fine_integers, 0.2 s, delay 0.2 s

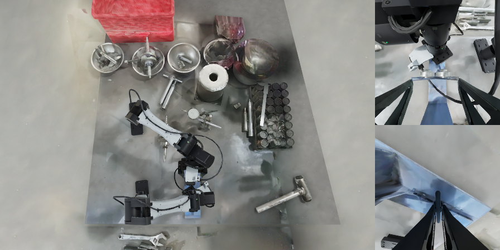R 269 -242 52, 1 0 -100, 42 -91 0, 15. L 283 -135 205, -5 -62 -78, -99 11 -2, 85. Camera 262 -113 1280, 3 20 -98, 99 -13 0
26916,-24187,5180,30672,6785,91,1529,28338,-13510,20467,17172,-19327,6226,8530

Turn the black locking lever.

26916,-24186,5180,30662,6823,90,0,28272,-13600,20386,17172,-19327,6226,9819
